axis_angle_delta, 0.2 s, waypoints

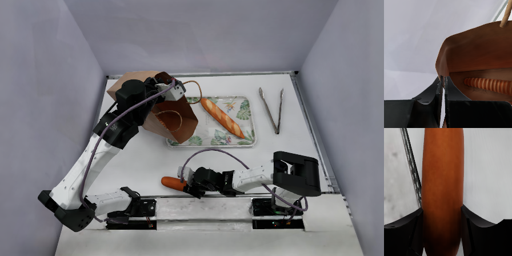R 82 62 28, 17 75 -64, 98 -22 0, 40. L 336 178 429, 95 -25 -20, -29 -43 -86, 3. Camera -162 32 969, 50 1 -87, -1 -100 -2

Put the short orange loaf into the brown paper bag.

right position: 0.0 -0.2 2.1; rotation: 0.79 -0.05 -0.62 0.7; gripper: 3.0
left position: 0.0 0.0 0.0; gripper: 0.0
